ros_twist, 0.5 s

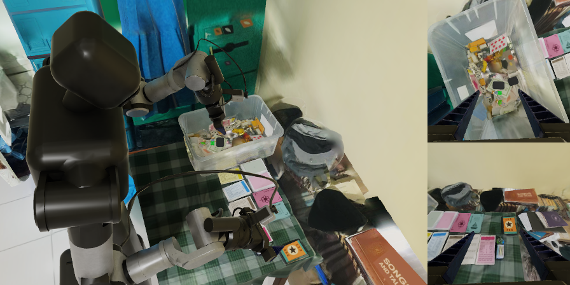R 448 -218 118, 82 13 -56, 15 -99 -1, 103. L 420 225 149, 37 -7 -93, -22 -98 -1, 89. Camera 147 -614 1123, 17 61 -78, 96 -27 0

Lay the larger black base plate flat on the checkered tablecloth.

right_twist: {linear: {x: 0.000, y: 0.000, z: 0.000}, angular: {x: 0.00, y: 0.00, z: 0.00}}
right_gripper: {position: 0.103}
left_twist: {linear: {x: -0.017, y: 0.003, z: -0.067}, angular: {x: 0.09, y: 0.42, z: -0.06}}
left_gripper: {position: 0.088}
